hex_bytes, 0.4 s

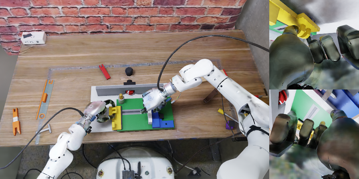R 78 1014 436, -2 97 -24, 100 3 4, 25, tips 42 -143 239, 43 -177 239, 32 -140 150, 53 -143 142, 67 -149 120. L -108 1061 458, 69 71 18, -15 -10 98, 29, tips -6 147 237, -7 188 237, 4 149 142, 22 154 132, 41 162 118. Camera 1123, 0 88 48, 100 0 0

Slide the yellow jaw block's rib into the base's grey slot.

800800800800800800B7E8008008008008008008008008008008008008008008007D17E881A7BB80786EFFF800800800800800800800800800800800800800800800
